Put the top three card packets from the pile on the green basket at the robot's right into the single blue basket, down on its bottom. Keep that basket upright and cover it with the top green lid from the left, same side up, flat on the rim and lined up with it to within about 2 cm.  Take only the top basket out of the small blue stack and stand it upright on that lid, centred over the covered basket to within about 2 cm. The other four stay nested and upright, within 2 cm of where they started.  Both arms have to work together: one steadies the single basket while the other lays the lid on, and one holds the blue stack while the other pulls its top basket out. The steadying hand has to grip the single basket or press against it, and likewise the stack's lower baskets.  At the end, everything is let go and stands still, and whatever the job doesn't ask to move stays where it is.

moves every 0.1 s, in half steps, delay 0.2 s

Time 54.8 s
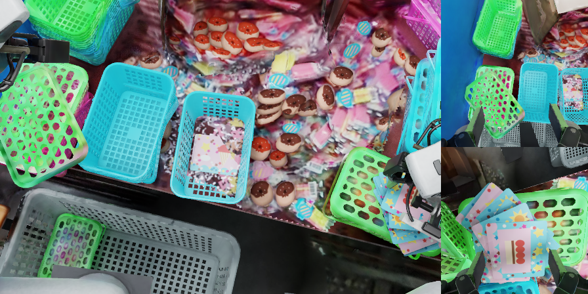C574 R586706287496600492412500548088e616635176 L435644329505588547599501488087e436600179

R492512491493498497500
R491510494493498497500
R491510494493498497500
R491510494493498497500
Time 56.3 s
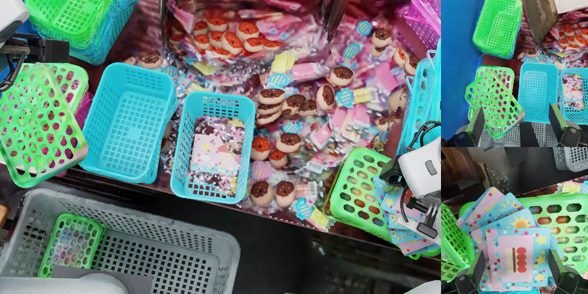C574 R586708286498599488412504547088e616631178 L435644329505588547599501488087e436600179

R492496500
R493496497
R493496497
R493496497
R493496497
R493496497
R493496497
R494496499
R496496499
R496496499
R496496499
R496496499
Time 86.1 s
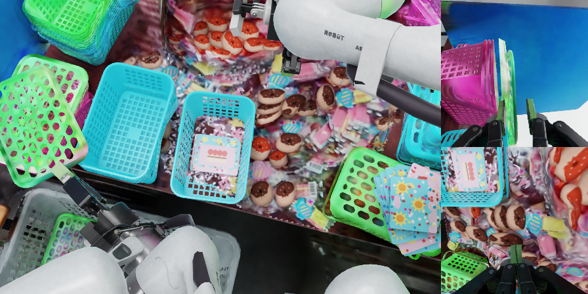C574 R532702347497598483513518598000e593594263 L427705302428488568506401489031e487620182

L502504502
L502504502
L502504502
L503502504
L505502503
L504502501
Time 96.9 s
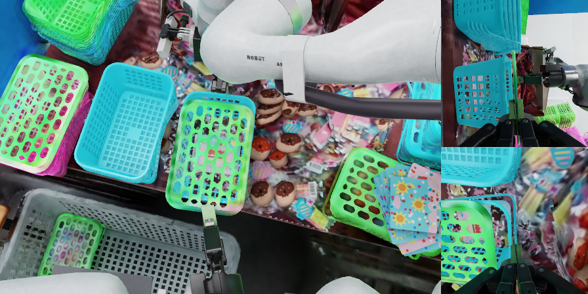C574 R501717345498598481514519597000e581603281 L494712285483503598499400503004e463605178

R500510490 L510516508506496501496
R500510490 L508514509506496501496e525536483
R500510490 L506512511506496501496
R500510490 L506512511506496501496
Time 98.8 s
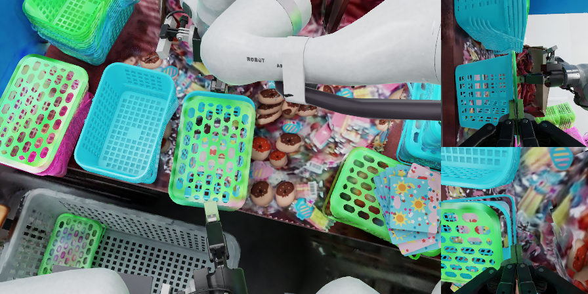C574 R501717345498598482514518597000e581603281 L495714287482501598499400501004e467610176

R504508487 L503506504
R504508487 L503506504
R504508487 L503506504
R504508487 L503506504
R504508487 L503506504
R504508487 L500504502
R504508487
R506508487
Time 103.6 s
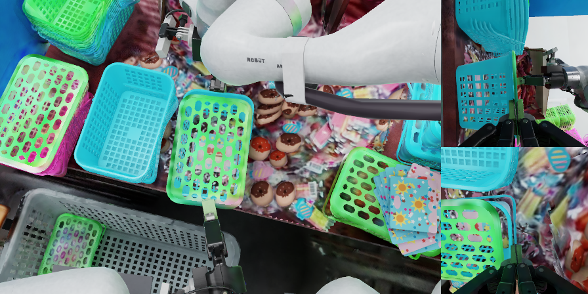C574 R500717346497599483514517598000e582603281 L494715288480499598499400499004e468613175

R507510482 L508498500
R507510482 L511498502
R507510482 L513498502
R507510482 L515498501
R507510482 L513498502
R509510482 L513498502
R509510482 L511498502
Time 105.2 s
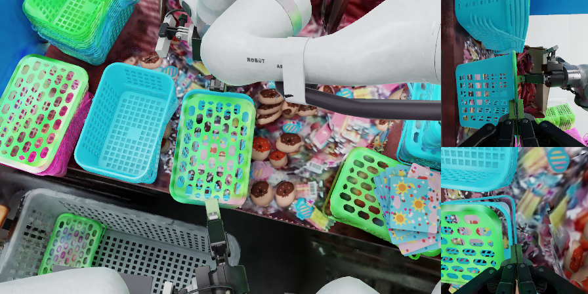C574 R500717346497599483514517598000e582603281 L496715288481500598499400500004e468613175

R509510482
R509510482 L502500502500500500515
R509510482 L502500502500500500515
R509510482 L502500500500500500515
R509510482 L500500500
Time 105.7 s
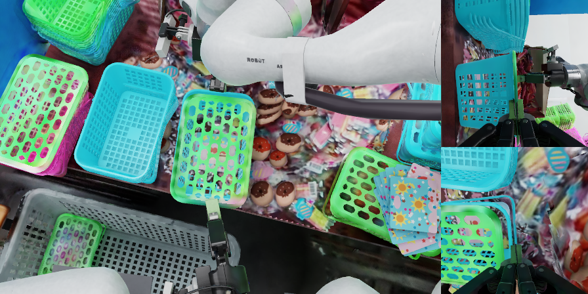C574 R500717346497599483514517598000e582603281 L496715288481500598499400500009e468613175

R509510482
R509510482
R509510482
R509510482
R509510482
R509510482
R509510482
R509510482
R509510482
R509510482 L498500488
R509510482 L498500478
R509510482 L496500470
R509510482 L495498462
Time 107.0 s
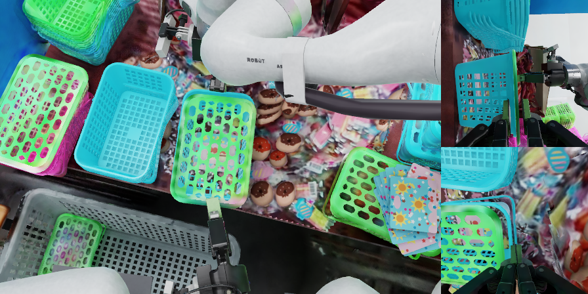C574 R500717346497599484514517598000e582603281 L497715289481500598499400500019e468613175

R509510482 L491498465
R509510482 L492496469
R509510482 L493492473
R509510482 L492492477498496500481
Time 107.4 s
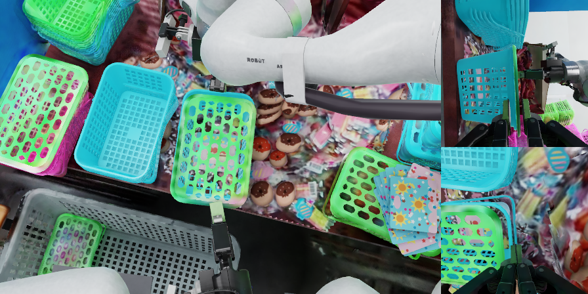C574 R500717346497599483514517598000e582603281 L498715287483499599499400499019e468613175

R509510482 L490492481498496500481
R509510482 L487494484498496498482
R509510482 L488494488
R509510482 L488494490
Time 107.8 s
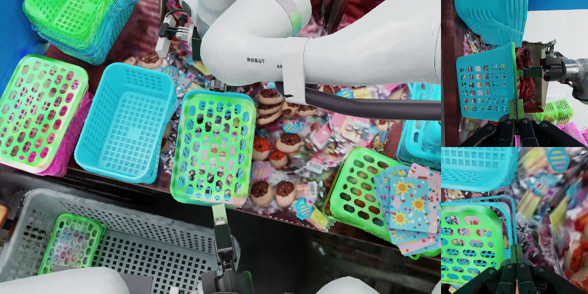C574 R500717346497599483514517598000e582603281 L499715286483499599500400499004e468613175

R509510482 L486494492
R509510482 L487494494
R509510482 L487496496
R509510482 L487496498
R509510482 L488496500
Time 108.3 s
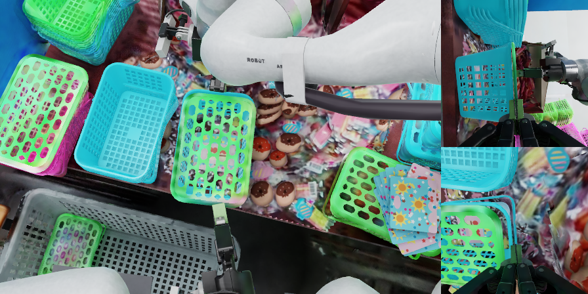C574 R500717346497599483514517598000e582603281 L499714286483499598499400499003e468613175

R509510482 L487498498
R509510482 L487498498e500484512
R509510482 L487500498e500484510
R509510482 L487500496
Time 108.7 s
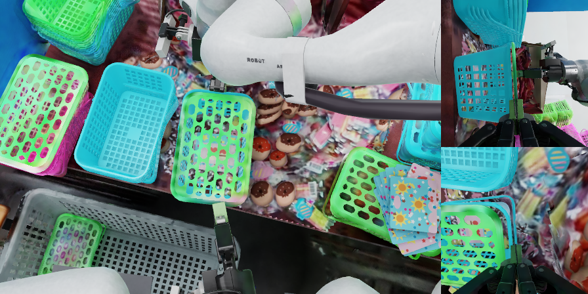C574 R500717346497599483514517598000e582603281 L499714287482499598499400498003e468613175

R509510482 L489500496
R509510482 L489500494
R509510482 L491500494
R509510482 L491500494
R509510482 L491500494
R509510482 L491500494
R509510482 L491500494
R509510482 L491500494
R509510482 L491500494
R509510482 L491500494
R509510482 L491498496
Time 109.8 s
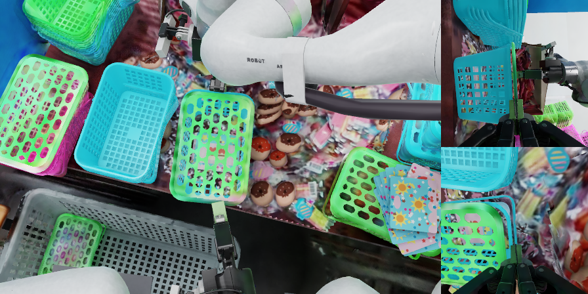C574 R500717346497599483514517598000e582603281 L499714287482499598499400499003e468613175

R509510482 L493498497
R509510482 L498498498
R509510482
R509510482
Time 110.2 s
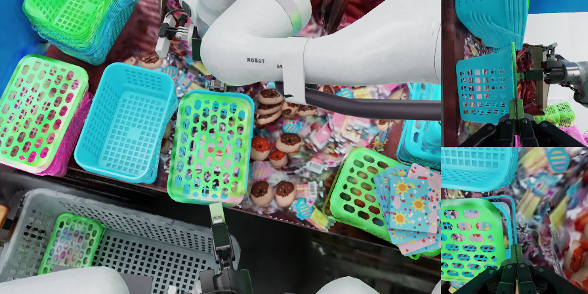C574 R500717346497599483514517598000e582603281 L498714287481500598499400500003e468611176

R509510482
R509510482
R509510482
R509510482
R509510482
R509510482
R509510482 L502498502
R509510482 L505498503
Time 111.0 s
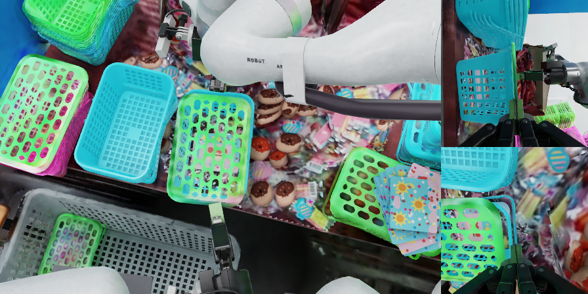C574 R500717346497599483514517598000e582603281 L498714287481500598499400500003e468611176

R509510482 L505498505
R509510482 L507500507502502502497
R509510482 L508500509
R509510482 L509500513
R509510482 L508500511
R509510482 L508500511
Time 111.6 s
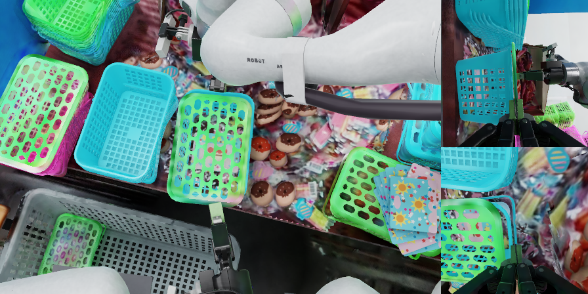C574 R500717346497599483514517598000e582603281 L498714287482500598499400500003e468611176

R509510482 L506500511
R509510482 L506500511
R509510482 L506500511
R509510482 L506500511
R509510482 L506500511
R509510482 L506502511
R509510482 L506502509
R509510482 L507502507
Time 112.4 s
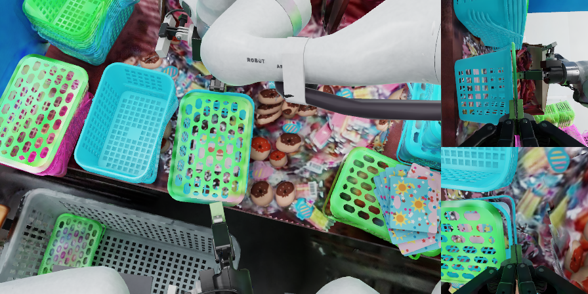C574 R500717346497599483514517598000e582603281 L498714287482500598499400500003e468611176

R509510482 L507502505
R509510482 L509504502
R509510482 L509504502
R509510482 L509504502
R509510482 L509504502
R509510482 L509504502
R509510482 L509504502
R509510482 L507502503
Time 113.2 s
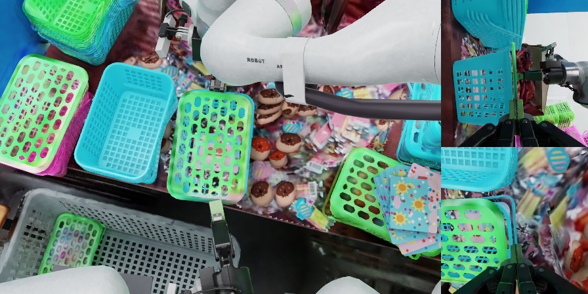C574 R500717346497599483514517598000e582603281 L498714288482499598500400499003e469611176

R509510482
R509510482
R509510482
R509510482
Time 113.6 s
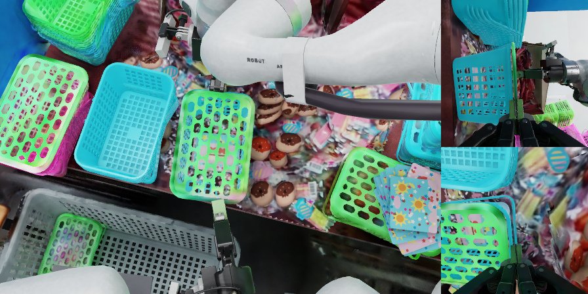C574 R500717346497599484514517598000e582603281 L499714288482499598499400499003e469613176

R509510482
R509510482 L498500500498500500518
R509510482 L498500500498500500518
R509510482 L498500500498500500517
R509510482 L496500499498500500506
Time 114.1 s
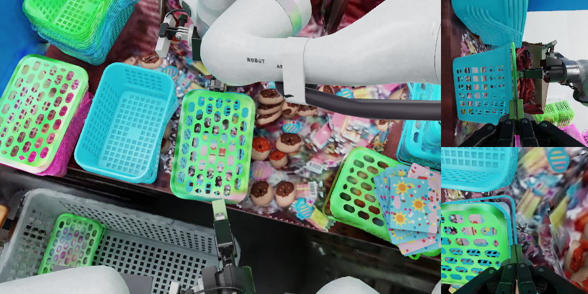C574 R500717346497599484514517598000e582603281 L499714288482499598499400499009e469613175

R509510482 L496500499
R509510482 L496500499
R509510482 L496500499
R509510482 L496500499
R509510482 L496498499
R509510482 L496498499
R509510482 L496498499
R509510482 L495498497
R509510482 L495498497
R509510482 L495498497
R509510482 L495498497
R509510482 L495498497
R509510482 L497498496
R509510482 L498500498
R509510482
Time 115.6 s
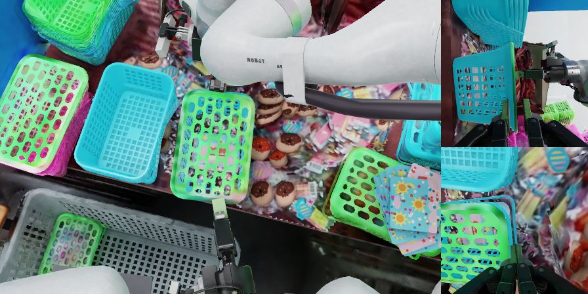C574 R500717346497599484514517598000e581603281 L499714288482499598499400499021e469613175

R509510482
R509510482
R509508482 L496500489
R509508482 L494500481
R508506486 L491498473
R504506491 L486494468
R503502495 L478482470497496505500
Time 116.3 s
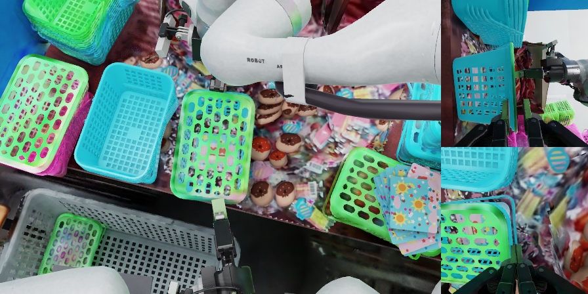C574 R500717346497599484514517598000e581603281 L499714288483500599499400499021e468612175

R502498500 L470472471495494507500
R503488506 L461468479492490512479
R502478510 L455464486490486514479
R502458510 L443472499487484519481
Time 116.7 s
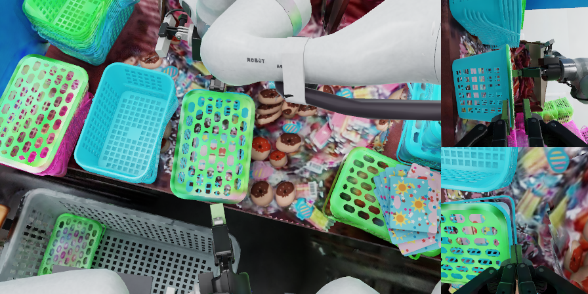C574 R500717346497599484514517598000e581603281 L498712285484499599501400500020e465609177

R503438507 L437480510484482523495
R499418496498504498526 L428488518483482526500
R495404483496508501526 L427492524481482528500
R492418467498524498526e497454454 L425498524483484528500e516444574
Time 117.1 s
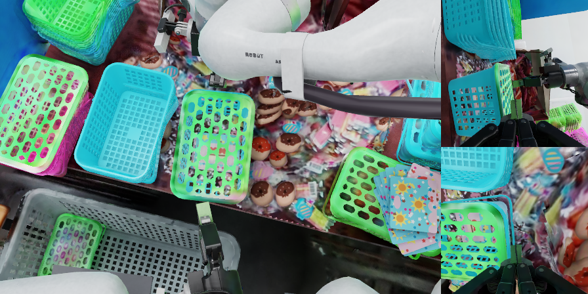C574 R500714348498599484514516598000e581603281 L491708286478503597510401505000e463601183

R490438459499538494513 L425502524483484526500e522450571
R486460450499546492500 L425512524482484524500
R485476442499550492500 L427516522482484524500
R482482440500554492500 L431522521484484521500
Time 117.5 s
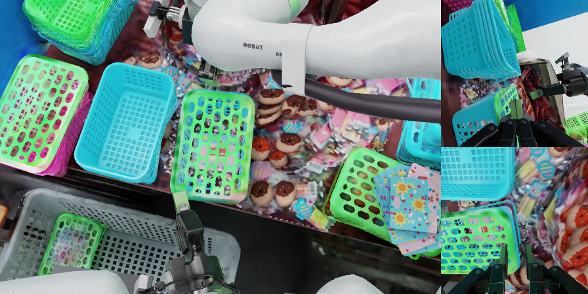C574 R496705346495599485525516595026e582600278 L480707291471506596523404513000e464595190

R483484442502554491500 L435524521485486519500
R485486444502556489500 L450524516490490514500
R488486447502556489500 L463526511494492511500
R488488449502556489500 L483524505497496507500e540522498
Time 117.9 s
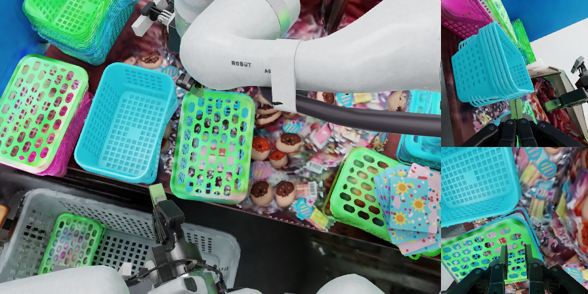C574 R490704340493599487550515585026e579596275 L469710295464510593532408522000e468593194

R489488451502556489500 L497524505e541528490
R491490451502556489500 L503516507
R491492451504556487500 L510510508
R491494453504558487500 L514504510
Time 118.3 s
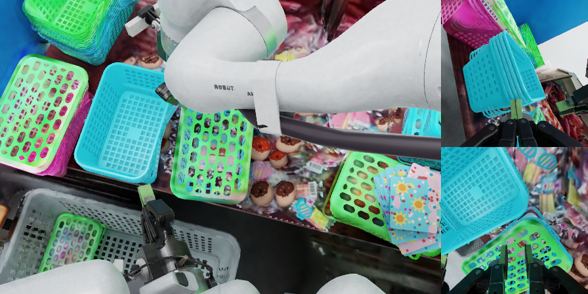C574 R485703334492599489571513569026e574591270 L464713295461512591535410527000e471593196

R491494453504558487500e438448430 L518502509506500499500
R491496455504558487500e436452431 L518502507506500499500
R492498457504558487500 L518502507506500499500
R492500459504558489500 L518502507506500499500e524514499
